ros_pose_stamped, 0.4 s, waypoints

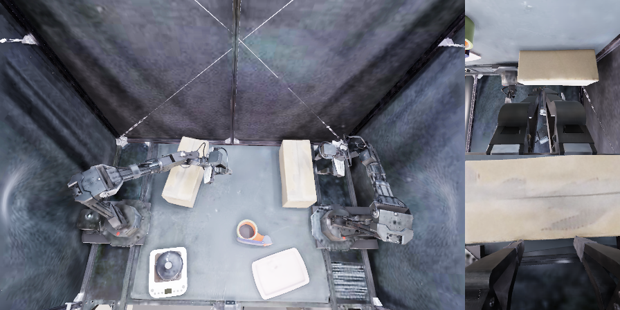R 243 -383 172, 1 57 -82, 100 -2 0, 58. L 198 12 190, -4 -86 -51, 100 -5 0, 0. Camera -176 11 1143, 43 -1 -90, 2 -100 2
right_pose: {position: {x: 0.2429, y: -0.3826, z: 0.1721}, orientation: {x: -0.680, y: -0.671, z: -0.212, w: 0.206}}
right_gripper: {position: 0.0581}
left_pose: {position: {x: 0.1977, y: 0.0121, z: 0.1902}, orientation: {x: 0.627, y: 0.599, z: -0.360, w: 0.343}}
left_gripper: {position: 0.0000}

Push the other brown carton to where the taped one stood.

right_pose: {position: {x: 0.2428, y: -0.4025, z: 0.1654}, orientation: {x: -0.681, y: -0.668, z: -0.210, w: 0.215}}
right_gripper: {position: 0.0589}
left_pose: {position: {x: 0.2002, y: 0.0141, z: 0.1897}, orientation: {x: 0.623, y: 0.605, z: -0.360, w: 0.342}}
